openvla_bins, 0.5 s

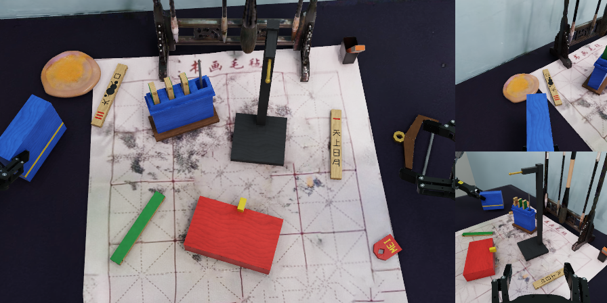R 254 0 676, -83 -34 44, 51 -78 36, 72. L -333 1 792, 36 -44 83, 90 40 -18, 35. Camera 808, 0 -41 -91

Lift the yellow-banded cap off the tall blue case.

128 128 128 128 128 128 255 128 132 139 127 127 126 0
